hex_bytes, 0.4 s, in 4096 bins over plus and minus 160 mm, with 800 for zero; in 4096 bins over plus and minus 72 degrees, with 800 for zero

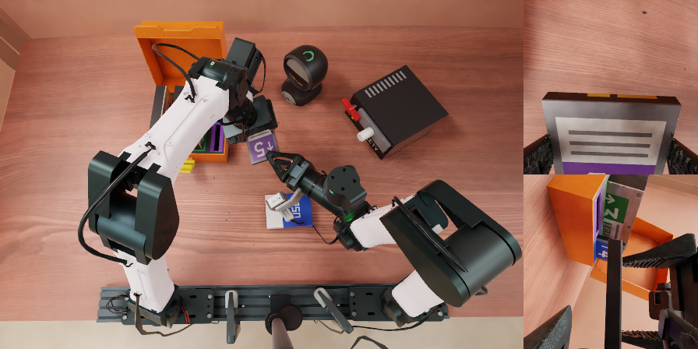R 18 670 253, -77 17 62, -29 -95 -9, 53. L -21 666 321, 29 95 6, 93 -30 22, 69. Camera 787, -2 95 31, 100 2 0

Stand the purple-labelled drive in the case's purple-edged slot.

8017F689C8038058096CB800800800800800800B15
